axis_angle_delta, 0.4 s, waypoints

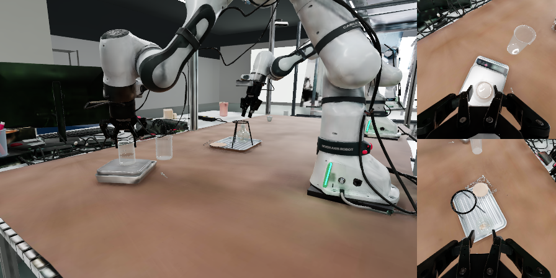R 527 110 148, 11 33 -94, 95 -33 0, 47. L 589 828 114, 31 -25 -92, -60 -80 1, 54. Camera -121 1322 310, 58 -78 -21, -80 -60 0

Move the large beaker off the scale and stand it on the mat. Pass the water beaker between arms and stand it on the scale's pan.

right position: -0.2 -0.1 0.2; rotation: -0.48 0.87 0.06 0.4; gripper: 4.8
left position: 0.8 0.0 -0.7; rotation: -0.47 -0.85 -0.24 1.7; gripper: 1.4
